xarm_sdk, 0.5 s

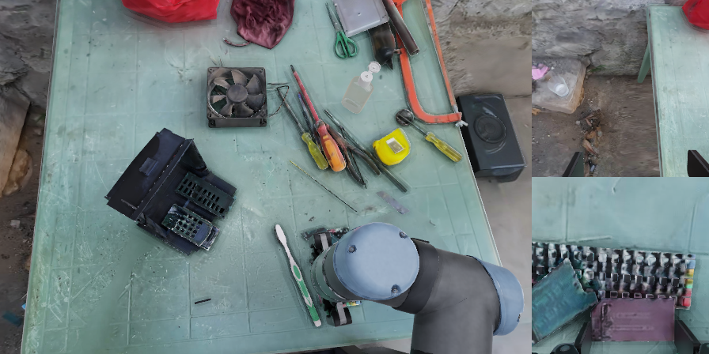R 249 -149 8, -1 0 -100, -100 -8 1, 73. L 371 476 421, 48 -2 -88, -1 -100 2, 87. Camera 218 -12 692, 33 -9 -94, -11 -99 5
right.set_servo_cartesian([249.2, -149.2, 8.2, 179.6, 0.0, -85.7])
right.set_gripper_position(707)
left.set_servo_cartesian([371.5, 476.5, 420.9, 179.0, -28.5, -0.3])
left.set_gripper_position(844)

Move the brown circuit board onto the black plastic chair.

right.set_gripper_position(290)
